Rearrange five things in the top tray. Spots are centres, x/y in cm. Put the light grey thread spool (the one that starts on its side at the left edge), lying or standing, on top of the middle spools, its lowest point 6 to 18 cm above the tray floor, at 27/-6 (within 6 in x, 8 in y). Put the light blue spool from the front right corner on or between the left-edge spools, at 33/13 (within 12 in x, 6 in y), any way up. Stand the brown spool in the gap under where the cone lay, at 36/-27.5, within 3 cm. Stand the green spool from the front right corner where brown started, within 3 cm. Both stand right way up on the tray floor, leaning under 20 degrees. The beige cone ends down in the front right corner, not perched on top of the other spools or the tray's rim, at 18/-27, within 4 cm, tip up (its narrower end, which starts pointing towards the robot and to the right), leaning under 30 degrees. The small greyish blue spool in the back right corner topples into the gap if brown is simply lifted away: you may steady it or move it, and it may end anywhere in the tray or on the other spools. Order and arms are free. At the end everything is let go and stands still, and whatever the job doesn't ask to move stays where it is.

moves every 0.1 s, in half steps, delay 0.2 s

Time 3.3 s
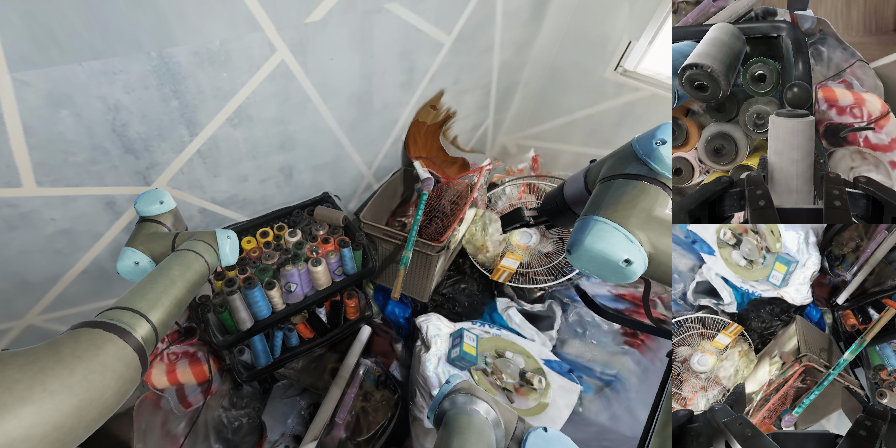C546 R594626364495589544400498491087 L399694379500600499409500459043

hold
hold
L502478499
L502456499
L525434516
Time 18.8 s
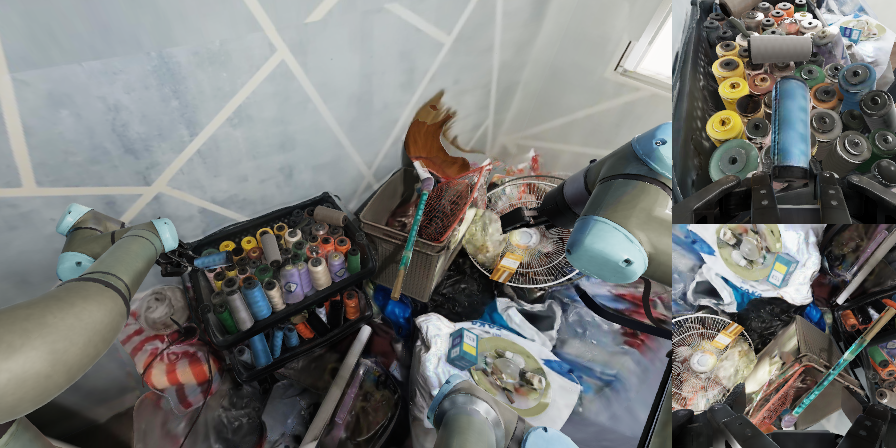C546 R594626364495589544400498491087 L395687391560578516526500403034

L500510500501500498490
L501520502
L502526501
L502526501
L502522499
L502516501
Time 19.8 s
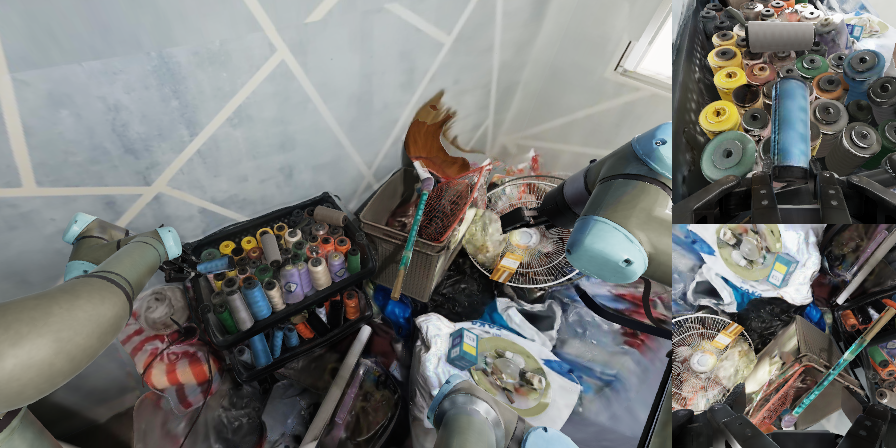C546 R594626364495589544400498491087 L395693391561578517526500404036

hold
hold
hold
hold
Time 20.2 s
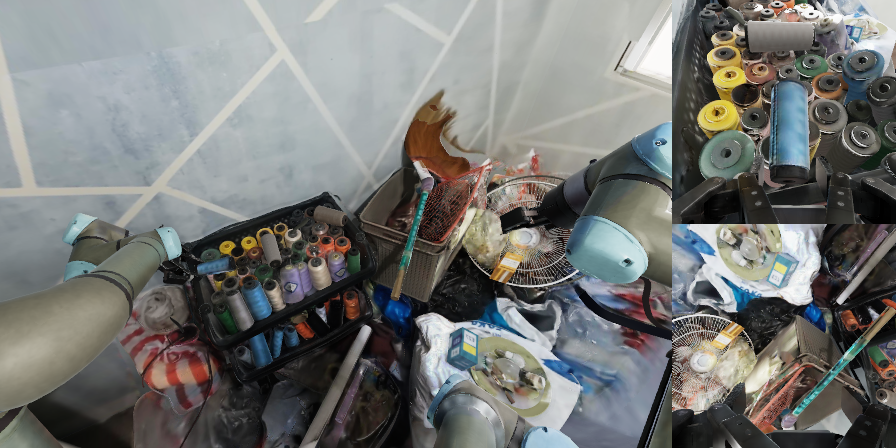C546 R594626364495589544400498491087 L395693391561577516526500404052

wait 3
L498476499
L493452498
L518422505501504510500
L546412517499508519500
L576408527495512526495
L581414530495512528495
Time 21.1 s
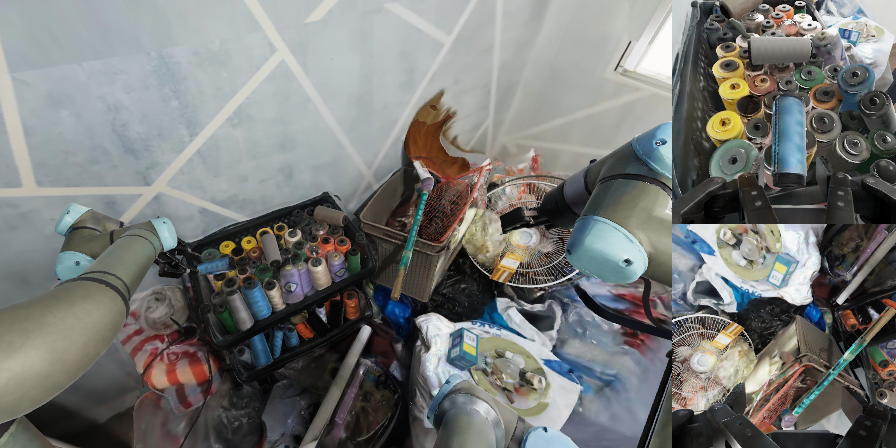C546 R594626364495589544400498491087 L397684391559579515525500403052

L585418531496512530492
L585418531496512530500
L571430526494510524500
L557444520497510519500
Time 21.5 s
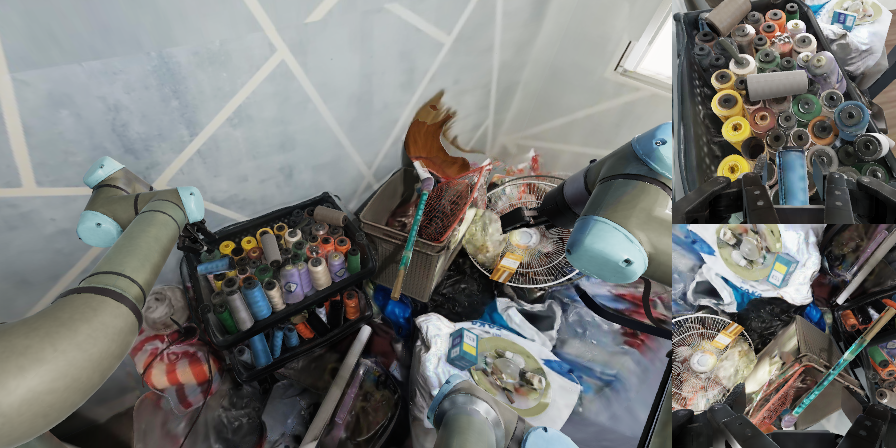C546 R594626364495589544400498491087 L411669397545589508518501402045

L529470509499506511500
L513486503
hold
hold
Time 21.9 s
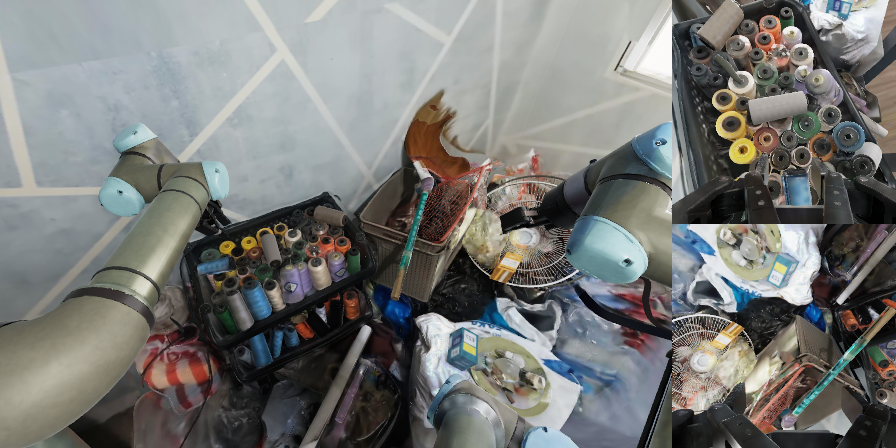C546 R594626364495589544400498491087 L421660400535594504512500401044

hold
L517504508
L563524526496504507500
L629552550492510517500
L695576563490516525500
L742590561494520531500
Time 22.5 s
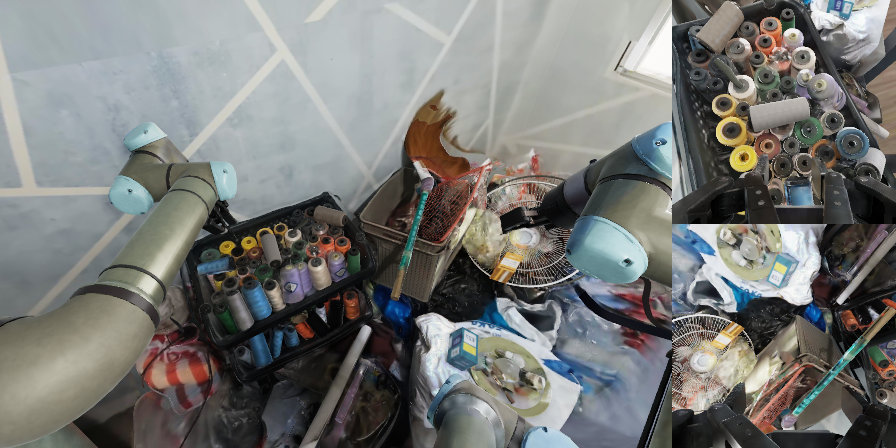C546 R594626364495589544400498491087 L428663403532595503511499401044

L773596544496520532500
L781596520503520532500
L762588498505516528500
L713570482508514523500
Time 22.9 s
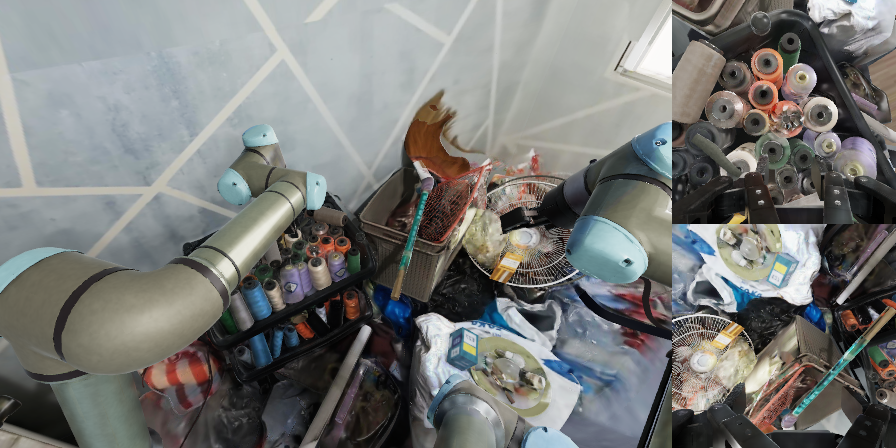C546 R594626364495589544400498491087 L472679413514599496500496400044

L638546483506508513500
L561520490503504505500
L514506498
hold
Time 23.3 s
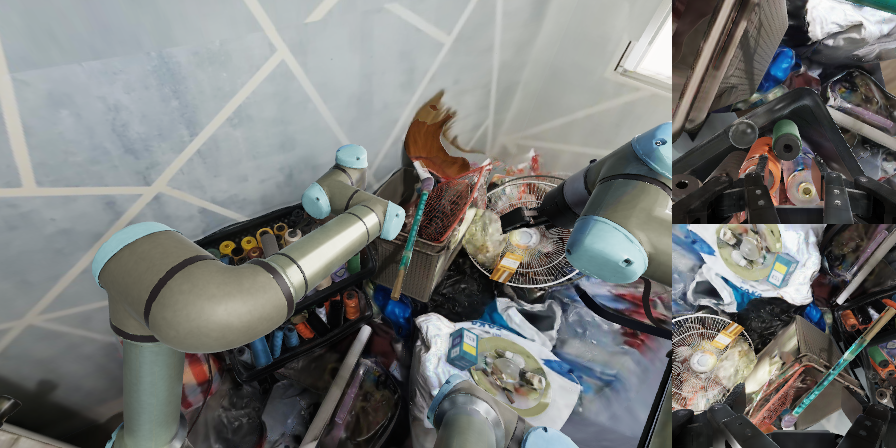C546 R594626364495589544400498491087 L507690410501600500492500400044

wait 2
L502512501
L505524503
L507534502501502502500
L504528501
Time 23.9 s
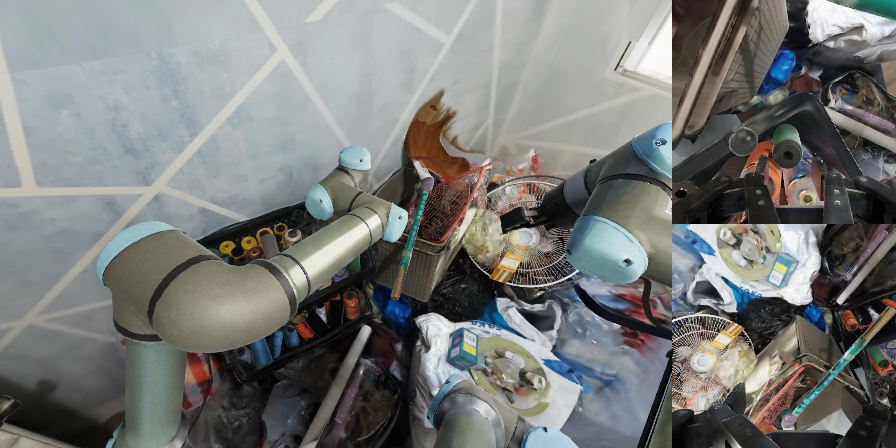C546 R594626364495589544400498491087 L508691410501600500492500400044

L504528501
L502530501
L502536499
L502528499
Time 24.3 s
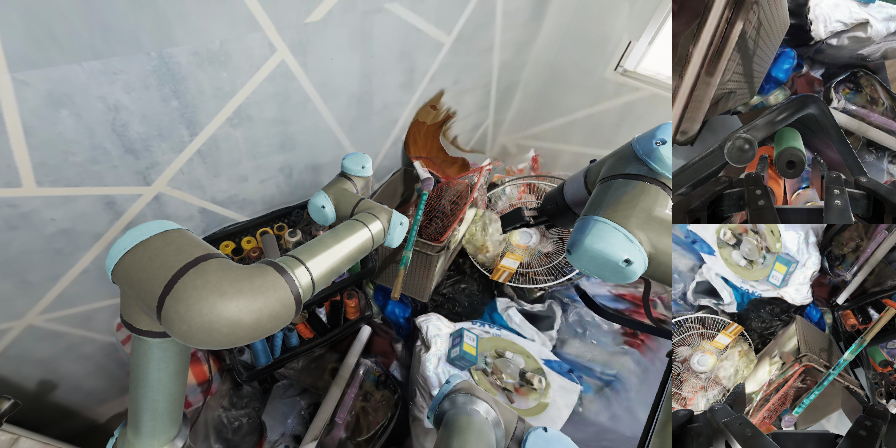C546 R594626364495589544400498491087 L509696411500600500491500400044

L502520499
L500516500
L500512500500500500460
L500506500498500501460
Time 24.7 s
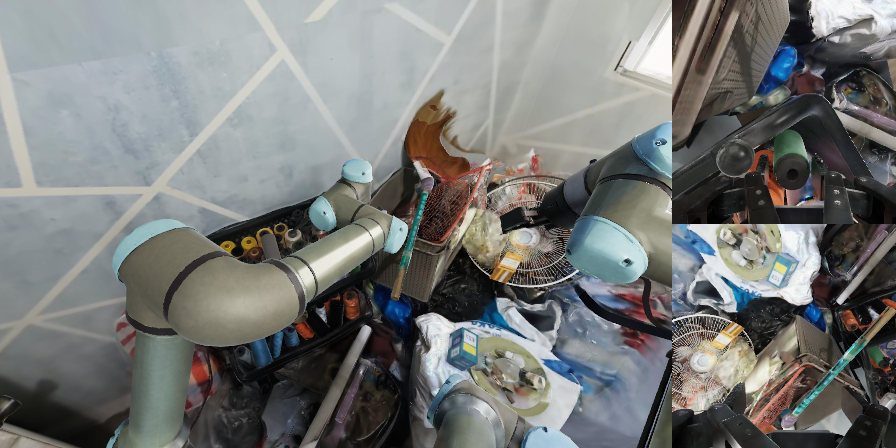C546 R594626364495589544400498491087 L509701411500600500491500400043

L500502500498500501460
L499502498498500501464
L499502498500500500464
L500502500500500500464
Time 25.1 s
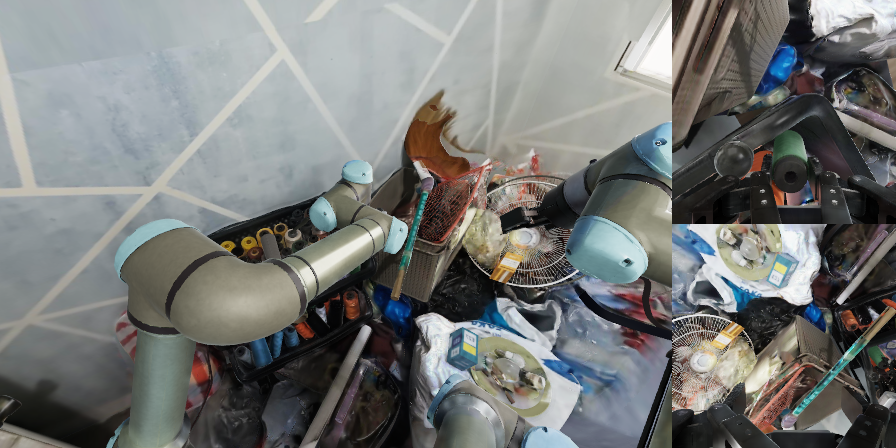C546 R594626364495589544400498491087 L509701411500600500491500400036

L499502498
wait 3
L500478500
L500454500
L502412499
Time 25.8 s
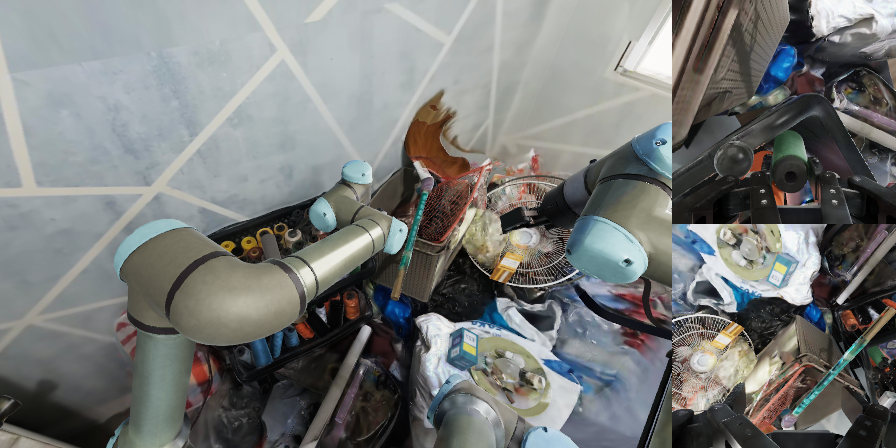C546 R594626364495589544400498491087 L509701411500600500491500400036

L502390499
L500374500
L500376500
L474384497
